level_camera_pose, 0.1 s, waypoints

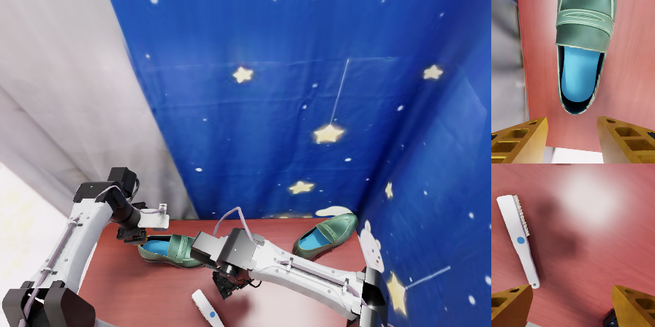R -36 709 197, -3 99 11, 85 -4 53, 64. L -326 712 337, 8 99 9, 9 9 -99, 40. Camera 900, -2 77 64, 100 3 0
R491677299497599511585496553064 L419678334508599509509509401040

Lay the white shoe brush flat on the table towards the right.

R478681295497600507583499556064 L419678334508599510510509401040
